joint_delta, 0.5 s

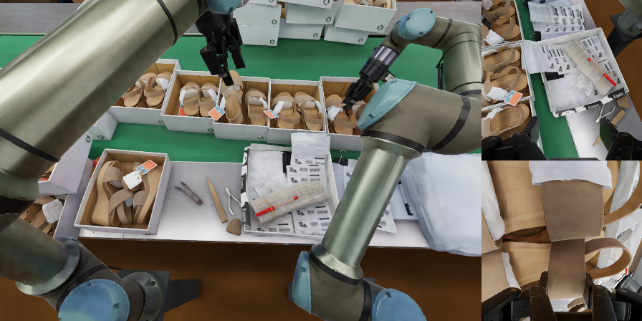R joints 67 -32 37 -50 -76 -105, 663 -379 119, -54 50 -68, -77 4 64, 40. L joints 59 -77 71 -85 -113 -103, 514 32 392, -21 -34 -92, -94 32 10, 71. Camera 75 0 770, 47 3 -88, 3 -100 -1

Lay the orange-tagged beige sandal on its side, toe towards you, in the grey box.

R499490488512503495460 L498505495500497490499
